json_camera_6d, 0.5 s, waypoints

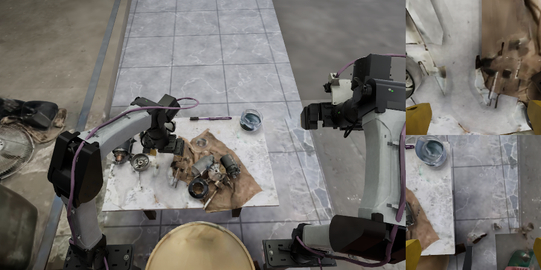R 337 -37 666, 2 11 99, 100 -1 -2, 94. L -130 66 868, 8 55 83, 99 5 -12, 80. Camera 846, -2 -57 -82
{"right": {"position": [0.337, -0.037, 0.666], "rotation": [-0.008, -0.993, 0.114, 1.000, -0.010, -0.021], "gripper": 0.094}, "left": {"position": [-0.130, 0.066, 0.868], "rotation": [0.107, -0.831, 0.546, 0.991, 0.046, -0.125], "gripper": 0.080}}

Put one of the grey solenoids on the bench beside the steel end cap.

{"right": {"position": [0.337, -0.037, 0.666], "rotation": [-0.008, -0.993, 0.114, 1.000, -0.010, -0.021], "gripper": 0.094}, "left": {"position": [-0.031, 0.075, 0.850], "rotation": [0.643, -0.628, 0.439, 0.755, 0.422, -0.502], "gripper": 0.079}}
